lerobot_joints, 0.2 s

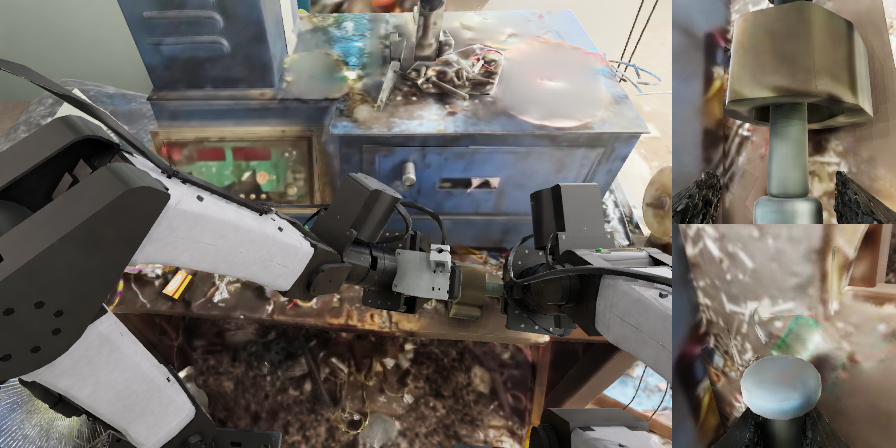R joints 4 57 23 -26 1 98, 232 -200 35, 49 0 -87, -87 9 -49, 19. L joints -42 90 34 11 16 58, 246 -76 44, 32 -67 -67, -86 9 -50, 59. Camera -97 -4 564, 64 9 -76, 8 -100 -5
{"right_j1.pos": 4.1, "right_j2.pos": 56.9, "right_j3.pos": 22.8, "right_j4.pos": -26.2, "right_j5.pos": 1.5, "right_j6.pos": 98.2, "right_grip.pos": 20, "left_j1.pos": -41.7, "left_j2.pos": 89.8, "left_j3.pos": 34.0, "left_j4.pos": 11.4, "left_j5.pos": 15.8, "left_j6.pos": 58.1, "left_grip.pos": 62}

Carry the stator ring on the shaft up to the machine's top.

{"right_j1.pos": 4.2, "right_j2.pos": 57.5, "right_j3.pos": 23.2, "right_j4.pos": -26.0, "right_j5.pos": 3.3, "right_j6.pos": 97.9, "right_grip.pos": 0, "left_j1.pos": -41.4, "left_j2.pos": 90.7, "left_j3.pos": 33.0, "left_j4.pos": 12.5, "left_j5.pos": 17.1, "left_j6.pos": 59.0, "left_grip.pos": 62}
